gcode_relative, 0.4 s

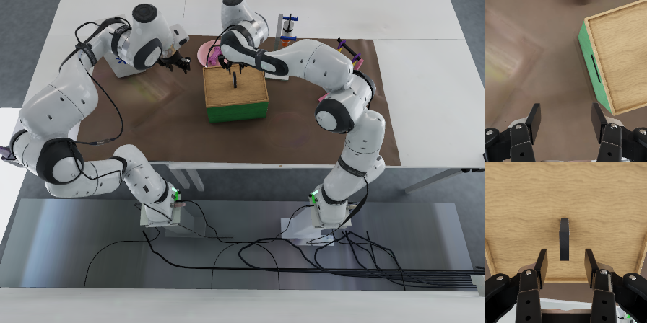R 479 51 248, 0 0 -100, 12 -99 0, 44. L 426 280 315, 23 -5 -97, -18 -98 0, 58. Camera -310 20 1193, 36 -1 -93, 1 -100 1

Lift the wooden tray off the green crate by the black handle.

T1 G91 G1 X0.6 Y0.5 Z-22.2 A0.0 B0.0 C0.0 S43.9
T2 G91 G1 X0.0 Y0.0 Z0.0 A0.0 B0.0 C0.0 S57.6
